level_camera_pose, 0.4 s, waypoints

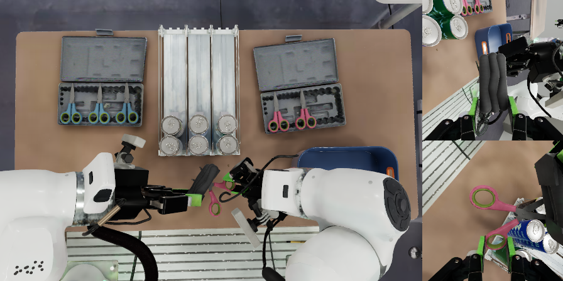R 68 657 -70, -57 82 -1, -51 -34 79, 34. L -28 580 -90, 85 53 -7, 52 -85 -9, 43. Camera 856, 3 100 5, 100 -3 0
R517664233443582499449466579034 L493645227585553493552415491043

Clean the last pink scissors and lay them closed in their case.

R517664233443582499449466579000 L489643233584553492553415491002
